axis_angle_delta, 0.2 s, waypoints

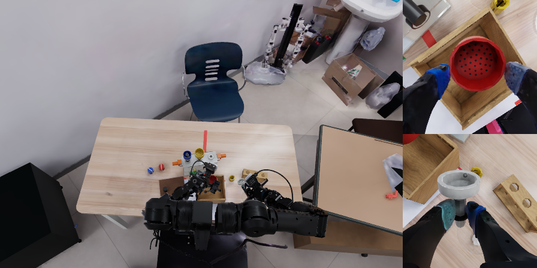R 217 -183 161, 51 49 -70, 71 -71 2, 12. L 243 -23 136, 38 -34 -86, -50 -86 11, 58. Camera -176 15 1324, 50 2 -86, 4 -100 1

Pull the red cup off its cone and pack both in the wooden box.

right position: -0.3 -0.2 0.1; rotation: 0.27 0.52 -0.81 2.0; gripper: 0.0
left position: 0.6 -0.3 -1.8; rotation: 0.68 0.32 0.67 9.0; gripper: 4.4
